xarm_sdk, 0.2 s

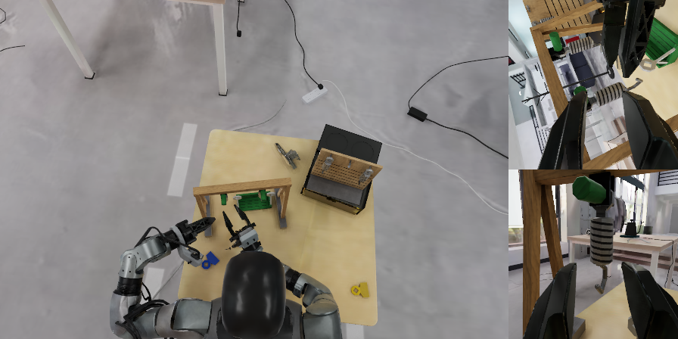R 290 91 151, 77 56 31, 59 -81 -1, 32. L 242 142 198, 57 -74 -36, -3 42 -91, 26. Camera 9 22 1073, 42 1 -91, 7 -100 2
right.set_servo_cartesian([290.1, 90.7, 150.5, -2.2, -72.2, -141.8])
right.set_gripper_position(333)
left.set_servo_cartesian([241.7, 141.6, 198.5, -111.7, 12.7, -147.3])
left.set_gripper_position(272)

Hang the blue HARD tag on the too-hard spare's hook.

right.set_servo_cartesian([290.1, 90.7, 150.6, -2.3, -72.2, -141.7])
right.set_gripper_position(337)
left.set_servo_cartesian([230.9, 142.6, 185.7, -117.3, 15.2, -150.9])
left.set_gripper_position(307)
